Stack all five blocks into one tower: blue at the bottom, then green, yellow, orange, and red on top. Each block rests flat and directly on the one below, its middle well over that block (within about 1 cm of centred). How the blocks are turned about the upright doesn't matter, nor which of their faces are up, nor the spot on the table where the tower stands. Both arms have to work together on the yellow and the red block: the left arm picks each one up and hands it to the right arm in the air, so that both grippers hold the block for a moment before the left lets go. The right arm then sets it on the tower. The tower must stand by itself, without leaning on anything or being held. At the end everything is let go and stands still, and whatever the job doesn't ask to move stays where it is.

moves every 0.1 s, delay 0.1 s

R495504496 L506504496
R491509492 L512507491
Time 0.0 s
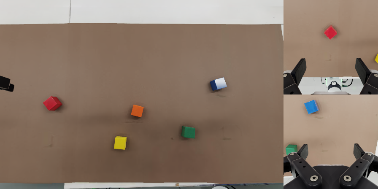C583 R616605270502600494600498495087e605548155 L396609270499600490600501499088e401551157

R477522480 L529518478502500500500
R465533470501501500500 L544526466504500500500
R452544456503502500500 L559535453507501500500
R444550446504503501500 L567539441510501500500
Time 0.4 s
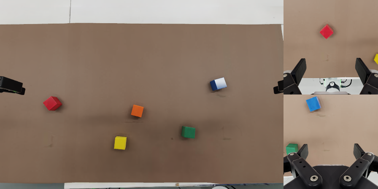C583 R606615265503600493600497496087e603547149 L408617264499600491600501497088e403550149

R441553438504504501500 L569541434512501500500
R442554435505504501500 L567542431513501500500
R444555436505504501500 L565543431513501500500
R445555438505504502500 L563543433513500500500
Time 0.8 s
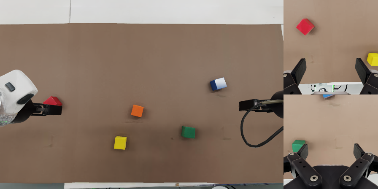C583 R588632249502600494600497494087e600546136 L430629247498600501600502494088e406549131

R446555439505505502500 L563544435513500500500
R447555441505505502500 L562543437513500500500
R449553443505505501500 L562543439513501500500
R450552444505504501500 L561541441513501500500
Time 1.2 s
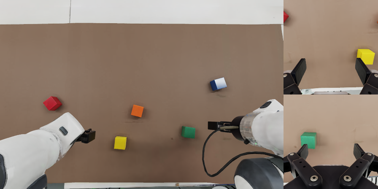C583 R571649233501600496600498491087e599547125 L452643230497599511600504492088e408550116

R457545451504504501500 L560540443513501499500
R463538458504503501500 L559539445512501499500
R475526470504503501500 L551534452510500499500
R483516479503503502500 L544529459508500499500
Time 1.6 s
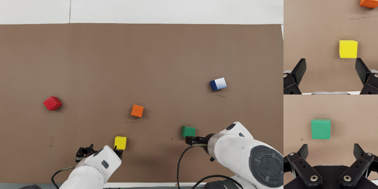C583 R560661222502600497600498490087e598548121 L469655215497598519599505490088e408552109

R491507487503503502500 L530519472506499498500
R496501493503502502500 L521512481504499498500
R498498496503502502500 L511506491502499498500
R499497496503502502500 L505502496501499498500
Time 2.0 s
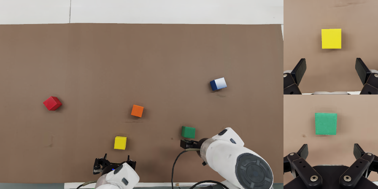C583 R558663220501600498599498490087e598548120 L477660208496597523599507490088e409553107

R499497496502502502500 L503501498501499497500
R499497496502502501500 L503501498501499497500
R500497496 L503501498501499497500
R500497497 L502501498
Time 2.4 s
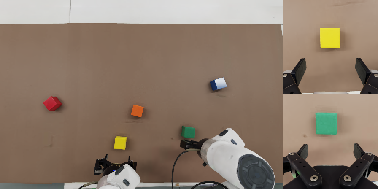C583 R558663220500600499599500489087e598548119 L477660208497597523599506490088e409553107

R500498498 L501501498
R499500499 L501500498
hold
L499498499
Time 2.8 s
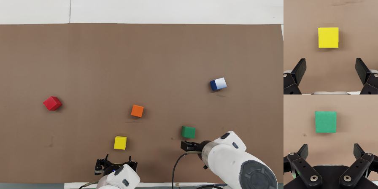C583 R558662219500600500599500488087e598549116 L478661207498597523599504491088e409553106

L499498500
L498498500
L498498501
L498498501
L498498500
L498499500
hold
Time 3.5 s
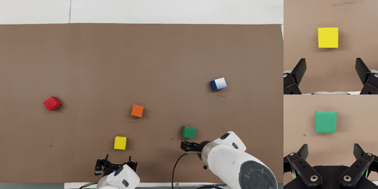C583 R558662219500600500599500488087e598549116 L478660208498597524600504491088e409553106

hold
hold
hold
hold
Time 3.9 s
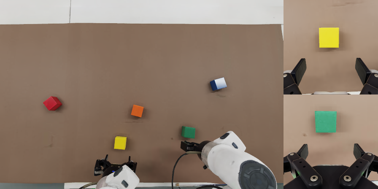C583 R558663219500600500599499488087e598549117 L477660208498597524600504491088e408554106

hold
R499498501
R499498501
R500498501
hold
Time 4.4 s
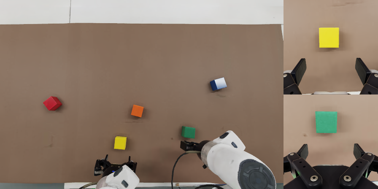C583 R558662219500600500599500488087e598549118 L477660208498597524600504491088e409554106

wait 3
R500502505 L500502506498500500500
R500504512 L500504513496500500500
R499513523 L499513523489500500500
R500521533 L500522532483500499500
R503533531 L503537532478501499500
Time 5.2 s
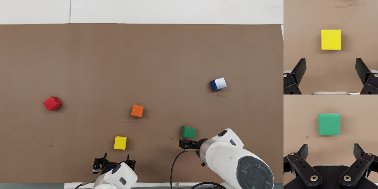C583 R556664223498600500599501488087e597548123 L475661211498598521600504492088e410552111

R505541527 L507548528475501498500
R505542518 L510552520480501498500
R505539511 L511550513486501499500
R505528507501499497500 L511538510493502500500
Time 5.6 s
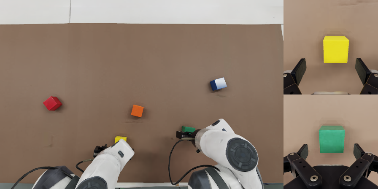C583 R555677228498600498599502487087e596547136 L475675216500600502600500492088e413549129

R507518506502499497500 L510527509497502500500
R508509505503499497500 L509515508
R509503505503498497500 L507507509
R510501504503498497500 L507504509
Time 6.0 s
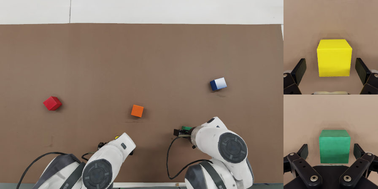C583 R555680228497600498599503487087e595547141 L475679216500600499600499490088e414549137

R510501503503498497500 L506503509
R510501503503498497500 L506504509
R510501503503498497500 L506504508
R510501502502499497461 L506504507500499500460
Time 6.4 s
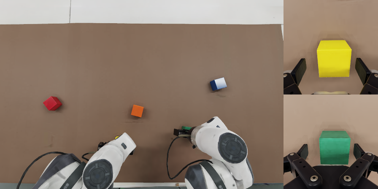C583 R555680229498600499599502488087e595547141 L476679216500600501600500490088e414549138

R508501500501500498461 L505505505499499500460
R505501499501500498461 L504504503499500500461
R502500499501500499476 L502503502499500500475
R501499499501500499491 L501501500500500500490
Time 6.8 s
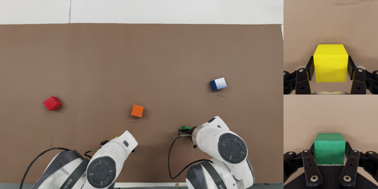C583 R557681230500600500599500488049e595547141 L477680218500600500600500490050e415549141

R500499498
R500491498500500500460 L498492498500500500460
R500484498500500500460 L498483498500500500460
R503464502500504500460 L502464501500500491460
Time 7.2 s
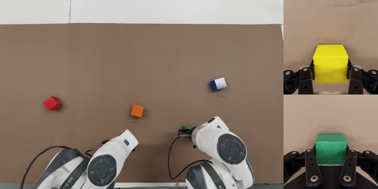C583 R557680230500600500599500488049e595547139 L478680218500600500600500491050e414549141

R505445505500509500490 L505445503500499482490
R513434517499518501490 L508434505500499469490
R518429529499526502490 L509429506502499461490
R526440543499532503490 L513432505503499455490
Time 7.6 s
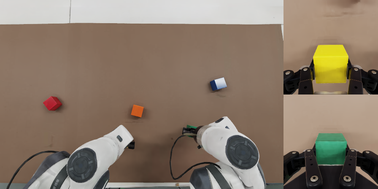C583 R562664235503600503595498470049e595547134 L483665224532595498595468495050e411548135

R532453553498535503490 L516438503503499453490
R537470562497536503490 L520444504503499452490
R539482567496537503490 L525445506502499451490
R539494572495537504490 L529445509502499450490
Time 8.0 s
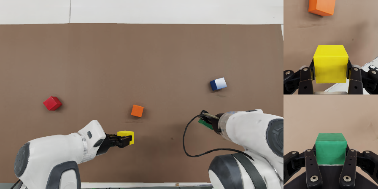C583 R575653251503600505577501437049e596547139 L489651229572570501570428497050e405548133

R538501575495537504490 L532445513503499448490
R537506574495535504490 L534447518503498448490
R536509572495534504490 L535450523503498448490
R533512566495530503490 L536452527503497448490
